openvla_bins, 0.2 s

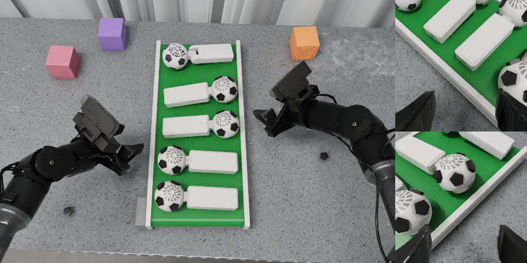R 154 -58 825, -52 -20 83, 71 -64 29, 60. L -145 16 793, 56 -18 81, 69 63 -34, 58. Camera 850, -1 -42 -91

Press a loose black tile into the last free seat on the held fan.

128 128 128 128 128 128 154 127 128 128 128 128 128 149
